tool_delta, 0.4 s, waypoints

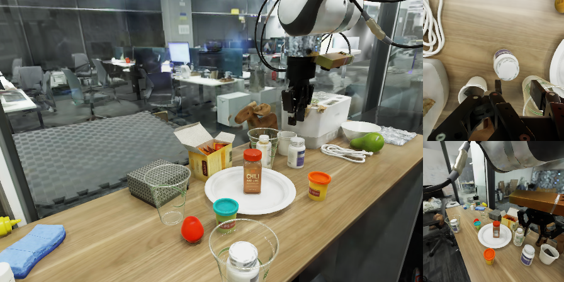R 229 225 713, 0 100 -1, -69 0 -73, 39. Camera 368, -1 37 93, 100 4 0

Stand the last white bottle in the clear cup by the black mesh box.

R507496494500500499501
